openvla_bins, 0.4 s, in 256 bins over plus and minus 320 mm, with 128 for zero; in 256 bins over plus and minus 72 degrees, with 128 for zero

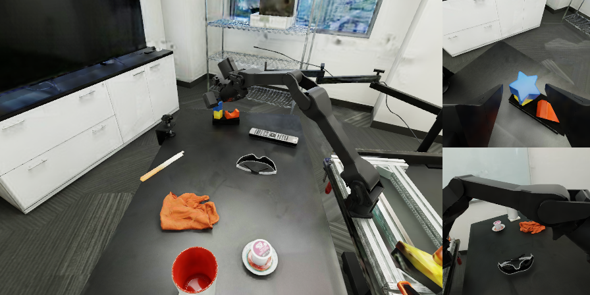R -13 -201 1030, -41 16 90, 84 -33 44, 58. Camera 581, 0 -79 -61

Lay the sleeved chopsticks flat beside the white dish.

130 125 121 128 128 128 171
